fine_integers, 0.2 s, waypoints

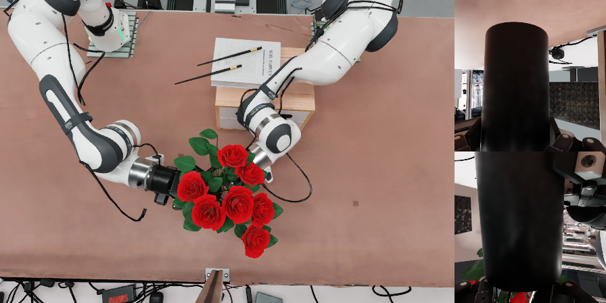R 750 -17 299, 26 97 1, -97 26 -1, 43. L 745 -33 181, 62 -76 -18, 77 63 0, 79. Camera 880 23 1045, -32 0 -95, -1 100 1
74990,-1689,29929,-10134,13030,10093,4282,74488,-3266,18097,7727,16257,-6406,7925

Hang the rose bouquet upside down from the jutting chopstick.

74386,-3748,30776,-9532,12339,10342,303,74477,-3362,18290,7701,16224,-6444,3905
